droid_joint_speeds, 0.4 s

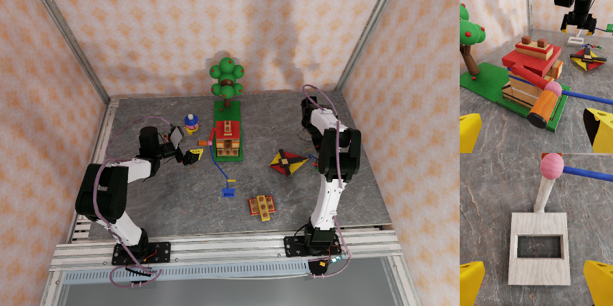R joints -5 119 90 -54 37 80, 410 -433 66, 5 -60 -80, -100 -7 -1, 92. L joints -6 96 42 31 52 19, 376 112 139, 43 -87 -24, -89 -45 0, 92. Camera -175 4 956, 52 -3 -85, -5 -100 0

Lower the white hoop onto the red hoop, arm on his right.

[0.00, 0.02, 0.01, 0.00, 0.00, 0.00, 0.01, 0.00, 0.00, 0.00, 0.00, 0.00, 0.00, 0.00]
